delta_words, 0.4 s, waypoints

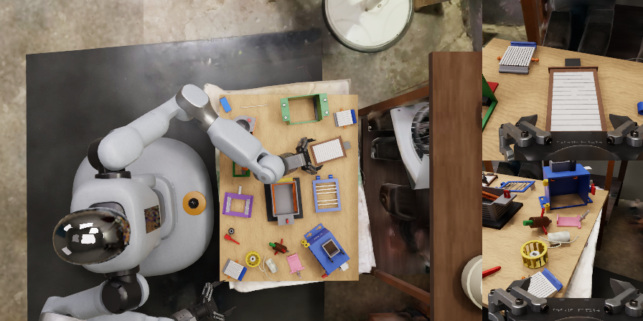R 7 1887 -465, 75 59 31, 37 2 -93, 102. L 344 1963 47, 69 69 21, 28 0 -96, 96. Camera 1992, 2 100 1, 100 -2 0

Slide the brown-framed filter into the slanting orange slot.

L right 7 down 6 cw 1 close 5
